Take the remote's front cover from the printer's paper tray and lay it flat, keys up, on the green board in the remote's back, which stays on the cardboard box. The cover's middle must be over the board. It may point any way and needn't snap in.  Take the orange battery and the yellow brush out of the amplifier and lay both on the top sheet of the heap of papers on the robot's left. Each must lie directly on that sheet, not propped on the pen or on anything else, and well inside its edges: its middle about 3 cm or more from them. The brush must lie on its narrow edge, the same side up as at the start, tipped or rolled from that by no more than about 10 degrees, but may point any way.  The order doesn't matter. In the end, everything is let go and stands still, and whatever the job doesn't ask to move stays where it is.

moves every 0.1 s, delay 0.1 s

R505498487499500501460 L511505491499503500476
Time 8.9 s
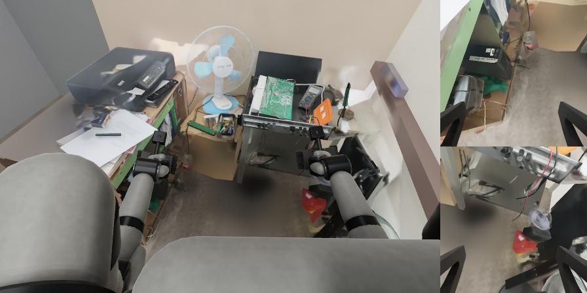C547 R590655384517565574597475500089e576603266 L446662381490570570598518497089e455604266

R508499472496499502460 L526510482497506499476
R512500462495500503460 L533514475496508498488
R509507470495500502469 L524513479496505498500
R507506471495499502485 L521511481497505498500
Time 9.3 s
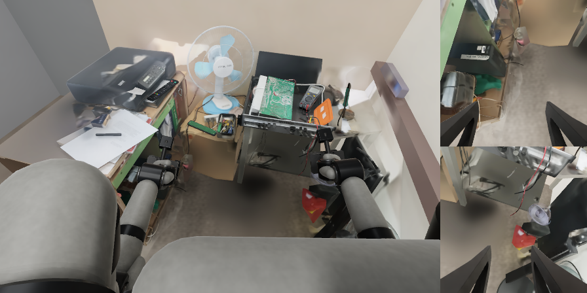C547 R594652376516567573597477500033e580605259 L453665375494572569598518490065e455605262

R508502468495499503500 L527510480497507498500
R512499463495499503500 L534512476496509498500
R507505471495500502500 L524512480496506498500
R505505471496500502500 L522511481497505499500
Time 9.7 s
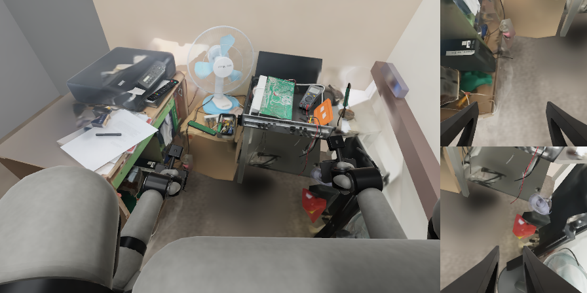C547 R598651364514571569598480501023e583605248 L463670367501575566597516480065e454607256

R507502467496499503500 L527509479497506499500
R512500462495499503500 L533512475496508498500
R507504472495499502500 L523511480496505498500
R504504472495499502500 L521509482497505499500
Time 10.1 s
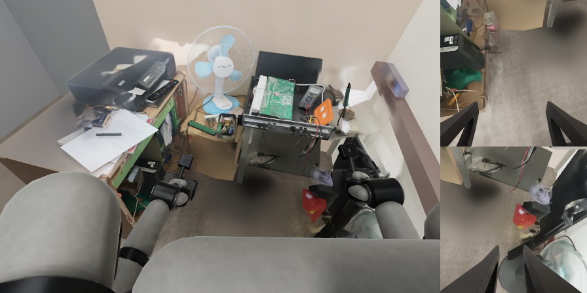C547 R602650354511573568598483502023e585605240 L470673361506577563595514473065e453607252

R506501468495499503500 L527509480497507498500
R511499462495500503500 L533512475496508498500
R505505471495499503500 L523510480497506498500
R503505472495499503500 L523508482498505498500
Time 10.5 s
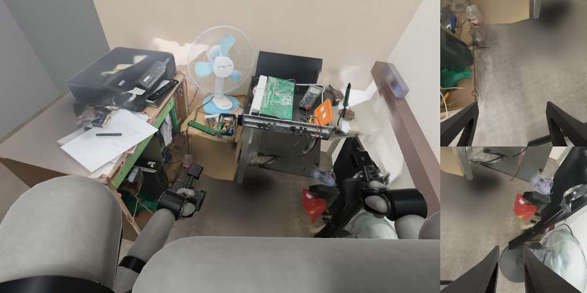C547 R605648344509576565599485503023e587603231 L479677353512580559593513465065e453607249

R506501468495499503500 L527508480497507498500
R511498463495500502500 L534511475496508498500
R504504472496499503500 L524508481497505498500e505502492
R503504472496499503500 L521507483498505498500
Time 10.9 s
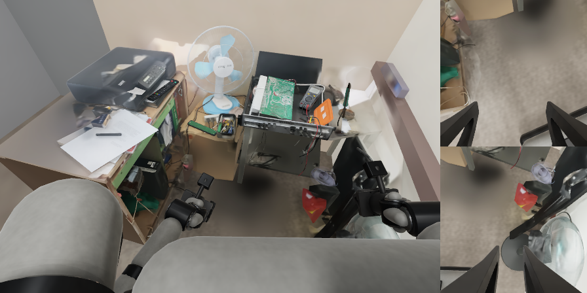C547 R609647333507579561599488505023e587601223 L488681345517582555590511457065e453608247

R506501467495499503500 L528508479497507498500
R509499463495499503500 L534510475496508497500
R503503472496499503500 L525509481497505497500
R503503472496500503500 L521510482497505499500
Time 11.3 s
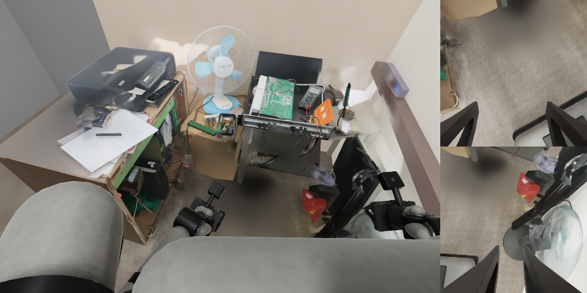C547 R612646322504581559599491506023e587599215 L496684338522583551586508450065e454608245

R505500468495499504500 L527511478497507499500
R510498465495500503500e499487476 L533511475496507498500
R503503472496500503500 L522508483497505498500
R501502477497499503500 L519506486497504498500
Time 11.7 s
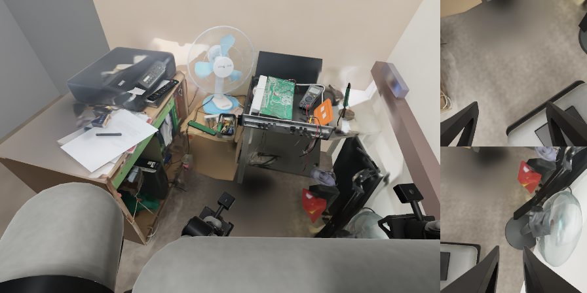C547 R616645311501583555600495506023e586595208 L504689331526585545582506443065e455608244

R502500480497499503500 L519505487498504498500
R504500481497500502500 L521505487498504498500
R500502484497499502500 L518504489498503498500
R500501486 L515503491498503498500
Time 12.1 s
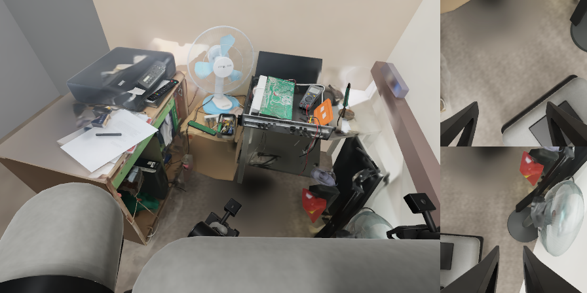C547 R617644305499585552600497507023e585593203 L509691326528586542579504439065e456608244

R501500489 L514502492499502498500
R501501490 L512502493499502498500
R501500490499501502500 L512501494499502498500
R501500490 L512502493499502498500
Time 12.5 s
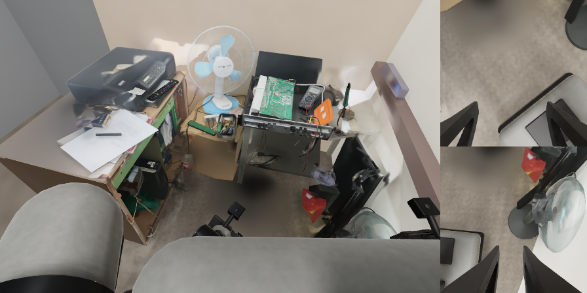C547 R618644301497586551600498508023e581594202 L511693324529587540577503437065e457608244

R502501490498500501500 L513501493499502498500
R500501492 L511500495
R500501495 L509500496
R499501497 L507500497
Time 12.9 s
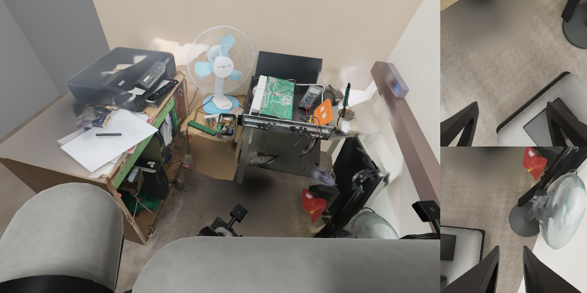C547 R619644299497586550600499508023e579595201 L513693323530587540576503436065e457608244

R499501497 L507499497
R499501497 L507499497
R499502497 L507499497
R500501497 L506499498
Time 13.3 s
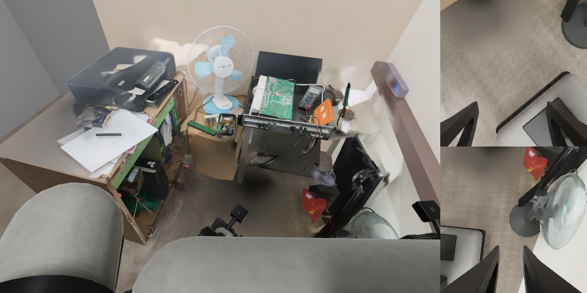C547 R619644299496586550600499508023e579595201 L514693322530587539576502435065e457608244

R500501498 L504499499
hold
hold
B505499502
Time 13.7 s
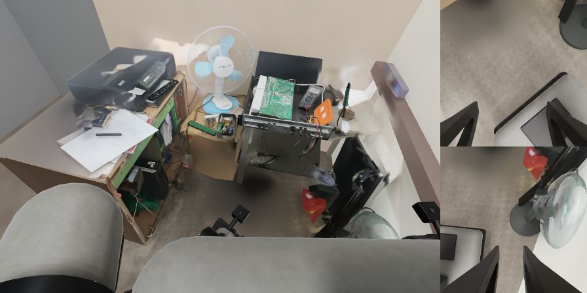C547 R619644299496586550600499508023e578595201 L515693322531587539576502435065e458609244

B510498505
B515498507
B518497508
B519497507
B519496509
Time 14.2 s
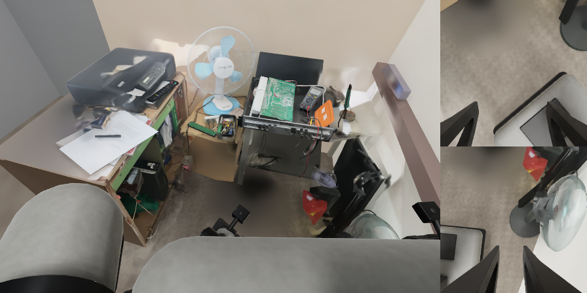C547 R619643300496586550600499508023e579594203 L515692324531587539576501435065e458607246

B519496509
B519496509
B519497509
B519497509
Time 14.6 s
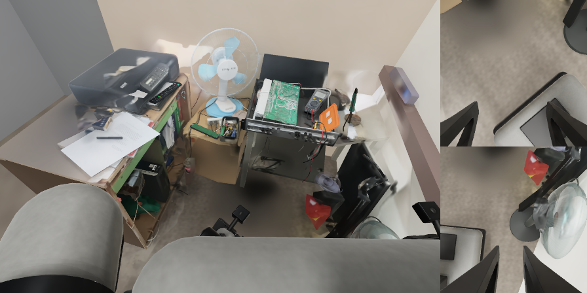C546 R620644299497586550600499508023e579595201 L517693323532587538576501435065e459609245

B519497509
B519496509
B519496509
B519496509
